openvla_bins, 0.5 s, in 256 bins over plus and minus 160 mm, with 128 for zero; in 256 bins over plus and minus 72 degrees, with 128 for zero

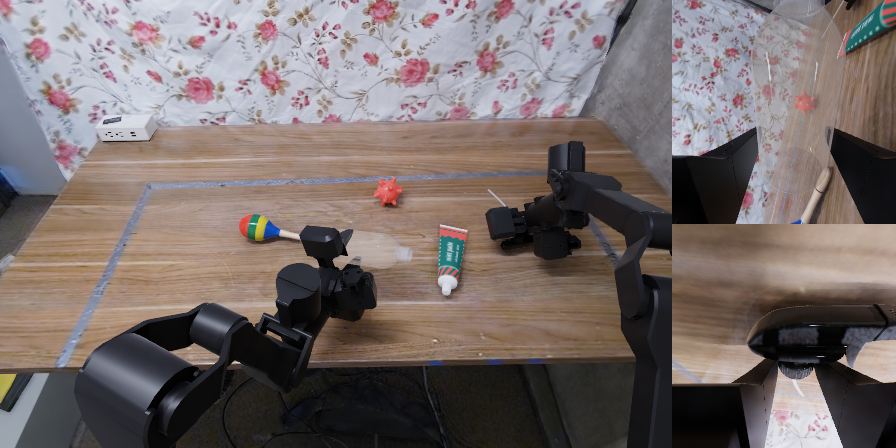R 395 4 830, 3 22 97, -99 14 0, 28. L 27 40 677, 45 -61 66, 26 79 55, 54. Camera 637, -2 -69 -73

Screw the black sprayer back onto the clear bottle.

127 125 124 128 128 128 0 127 128 128 115 126 132 129
